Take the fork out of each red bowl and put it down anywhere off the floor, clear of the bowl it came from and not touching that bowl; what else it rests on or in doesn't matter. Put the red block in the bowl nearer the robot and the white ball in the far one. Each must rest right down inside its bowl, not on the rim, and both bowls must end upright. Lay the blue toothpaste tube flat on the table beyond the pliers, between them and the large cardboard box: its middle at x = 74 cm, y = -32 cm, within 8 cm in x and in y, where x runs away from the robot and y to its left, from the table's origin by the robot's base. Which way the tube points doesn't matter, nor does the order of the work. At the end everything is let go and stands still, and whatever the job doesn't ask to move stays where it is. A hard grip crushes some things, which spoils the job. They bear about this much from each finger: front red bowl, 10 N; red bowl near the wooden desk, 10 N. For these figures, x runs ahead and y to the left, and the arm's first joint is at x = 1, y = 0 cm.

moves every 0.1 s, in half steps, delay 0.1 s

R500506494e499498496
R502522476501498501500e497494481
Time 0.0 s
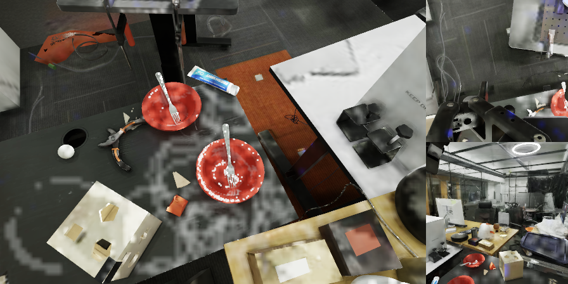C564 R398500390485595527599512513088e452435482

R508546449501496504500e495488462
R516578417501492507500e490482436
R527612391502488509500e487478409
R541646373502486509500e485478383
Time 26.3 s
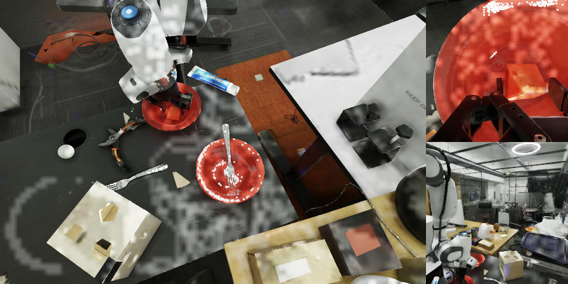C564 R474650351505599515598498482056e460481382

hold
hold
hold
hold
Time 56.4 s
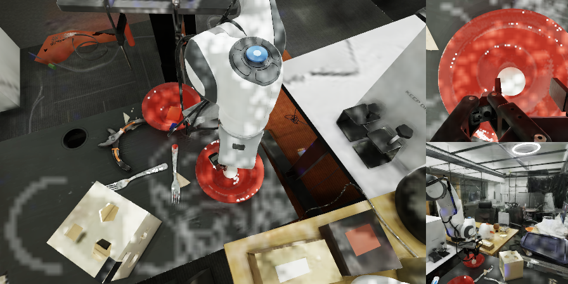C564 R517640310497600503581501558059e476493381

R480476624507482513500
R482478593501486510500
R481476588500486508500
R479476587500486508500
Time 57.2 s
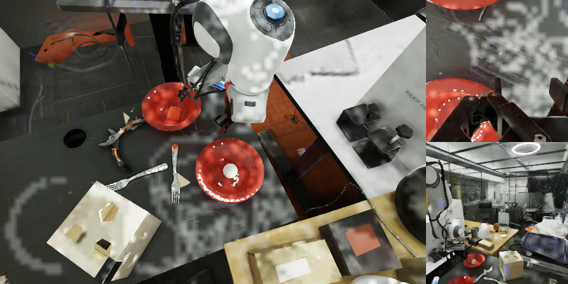C564 R516639336487599511570501571059e480482386

R482480595500486508500
R485480576497490506500
R485480579497490506500
R485478581498488507500
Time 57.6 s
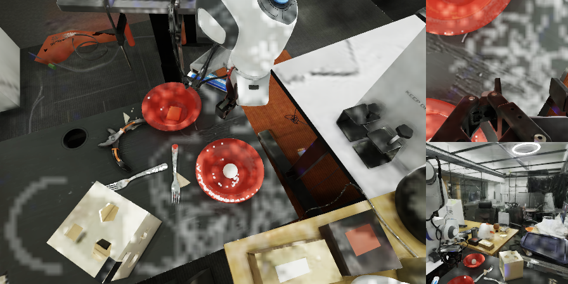C564 R515639347484598513565501576059e482479388

R483478594500486508500
R487478574497490506500
R487478577497490506500
R485480581498490504500
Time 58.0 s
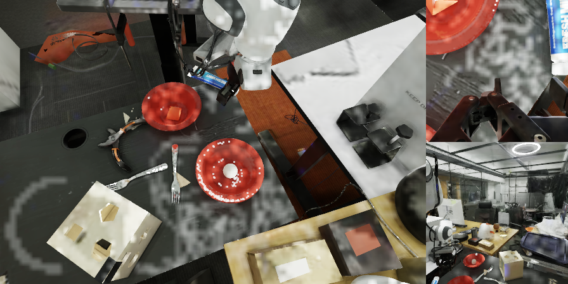C564 R515639360478597515558500582059e485475391

R483482586500488506500
R485482573498492504500
R487484563497494503500
R486486553497494503500
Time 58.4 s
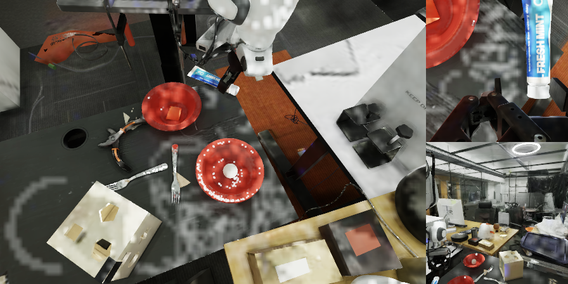C564 R514639370475595517553499585059e487474393

R487488548496496501500
R489488535
R489492526494500500500
R488494519
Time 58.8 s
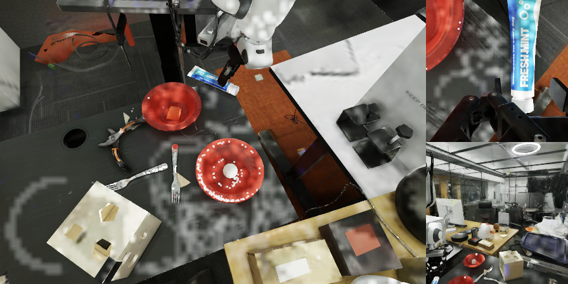C564 R513640376473595517550498587059e488473394

R488498516494500500500
R488500516494500500500
R491504517493500498500
R492506518493500498500
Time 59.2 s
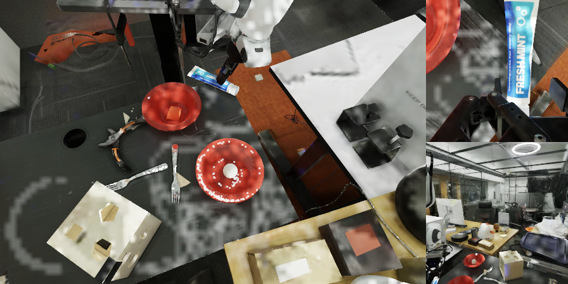C564 R512640378472594517548498588059e489473395

R492508518493502498500
R494506514493502498500
R495504510494504497500
R497502506494504497500
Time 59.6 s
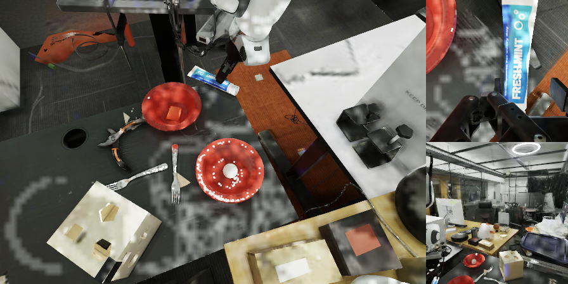C564 R511641380471594517547498588059e490473395

R498500504494504497500
R498500504494504497500
R498500504494504497500
R496500504496504498500
R497498503
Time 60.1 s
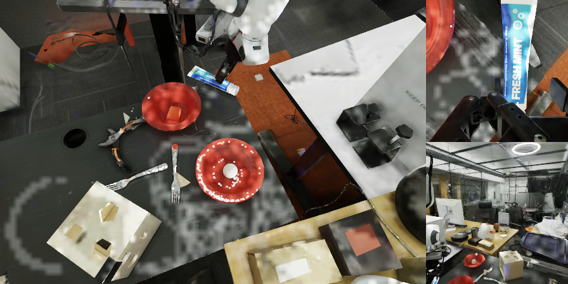C564 R511642380473595516549499587059e490474395

hold
R500496500
R501496499
R499496499
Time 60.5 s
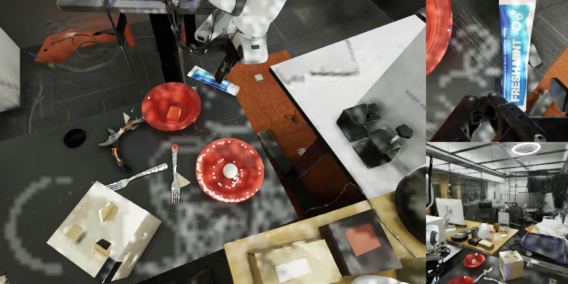C564 R511642380473595516549500587059e490473395

R499496499
R499496499
R499496499
R500496500
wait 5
R493516501
R486532502
R486532502
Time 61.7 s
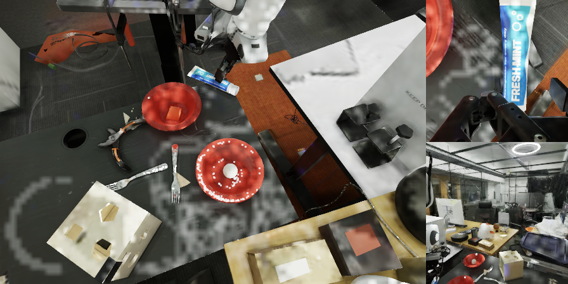C564 R510642380473595515549500587059e490473395

R490544504
R494548505
R496552504
R499546501
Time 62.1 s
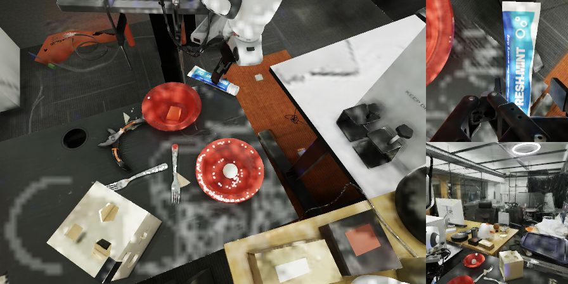C564 R508645381472595516549500587059e491475394

R501544499
R503542494
R505542493
R505542493
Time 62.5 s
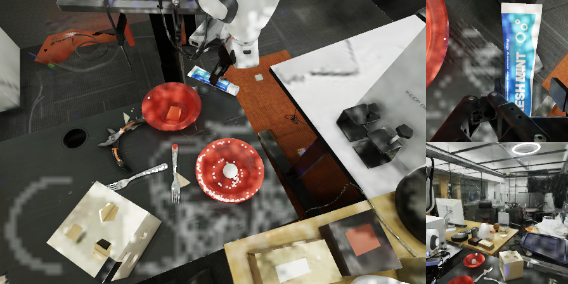C564 R506648382472595516549499587059e492478394

R503544494
R504540496
R506534495
R507530493
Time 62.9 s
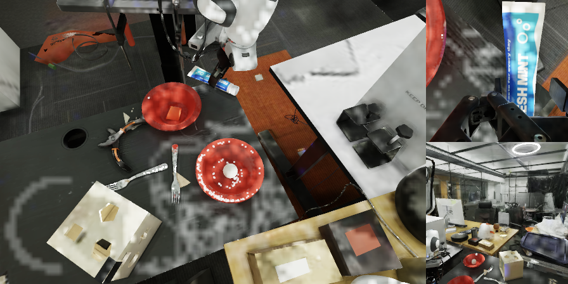C564 R506650383472595516549499587059e493480393

R509526492
R509524492
R507524493
R506522495
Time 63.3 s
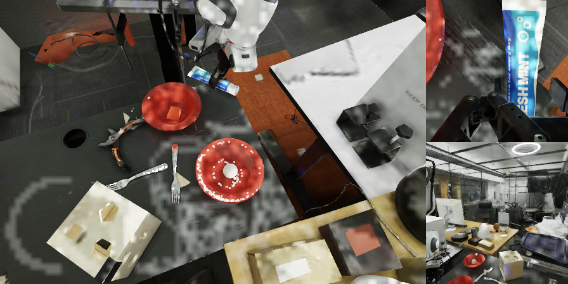C564 R506651382473595516549500587059e493481393

R503516497
R503510497
R501502499500500500460
R500498497500500500460
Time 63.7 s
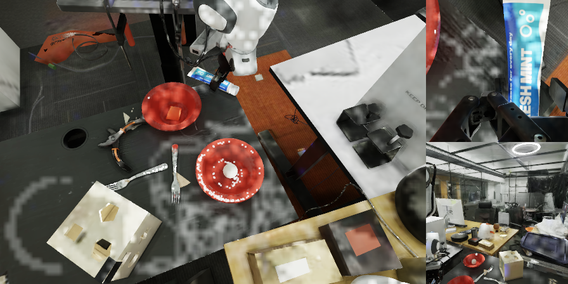C564 R507654382473595516549500587051e494483392

R500494500500500500460
R499494501500500500460
R499494501500500500463
R499494501500500500464
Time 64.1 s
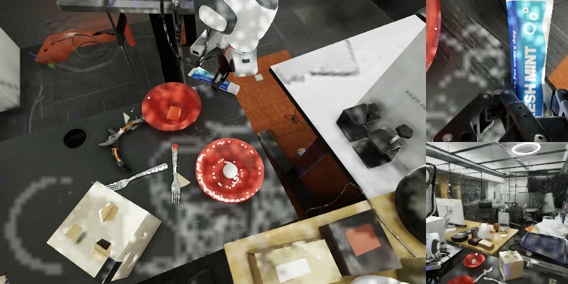C564 R507654381473595516549500587037e494484392

R499494501500500500464
R499494501
R499494501
R499494501
R499494501
R499494501
R499494501
R499496501
R497496503
hold
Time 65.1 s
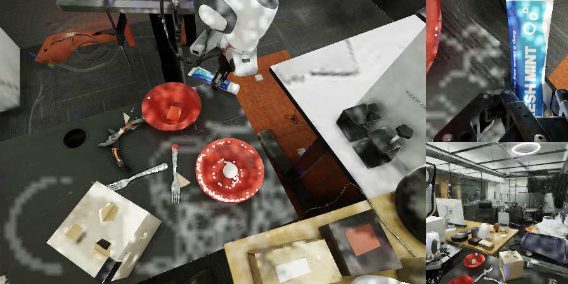C564 R507654381473595515549500587037e494483392

hold
hold
hold
hold
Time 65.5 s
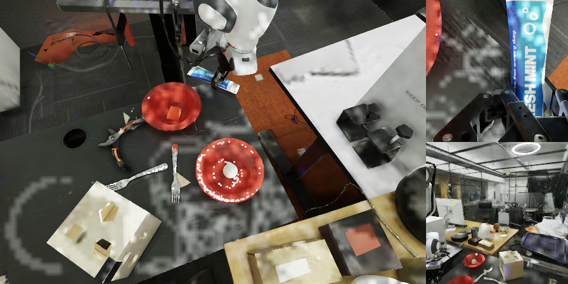C564 R507653382473595516549500587037e493481393

R501476499
R501450499
R493410493500498500490
R484380488
R464384479501492501490
R446398471504488502490
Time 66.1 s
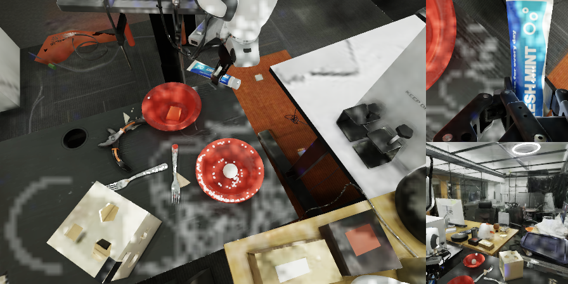C564 R507641379474596513549502587037e490473395

R435430465506486500490
R431458463506486500490
R432482462506484500490
R432496459506484500490
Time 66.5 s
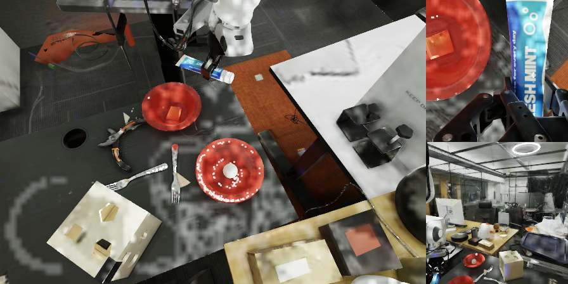C564 R498633372474596511544502590037e482465397

R429502452504482502490
R426504443504480502490
R425506433503480500490
R449506444503484497490
